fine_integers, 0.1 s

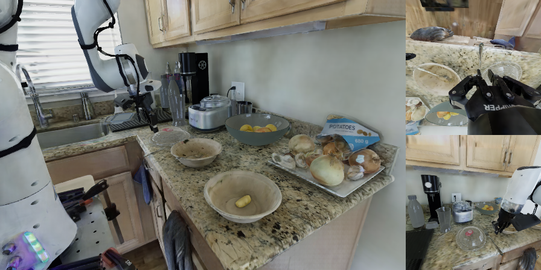R 408 349 114, 20 0 -98, 1 100 0, 28. Camera 118 -486 410, 51 78 -37, 83 -56 -5
40786,34944,11413,128,29358,-7,2793

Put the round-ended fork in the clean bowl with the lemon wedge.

41448,35079,9191,30,29359,-8,2755
